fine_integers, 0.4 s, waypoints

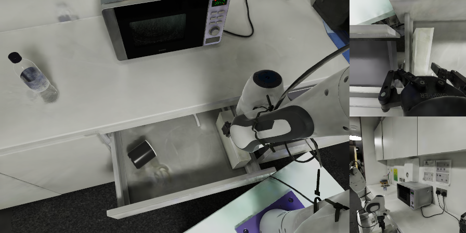R 347 -80 324, -3 -4 -100, 29 96 -4, 88. Camera 170 305 1118, 40 -23 -89, -50 -86 -1
34671,-7980,32356,-4514,-30848,612,8780

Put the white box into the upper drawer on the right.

34545,-6770,31020,-4416,-30995,-57,8764
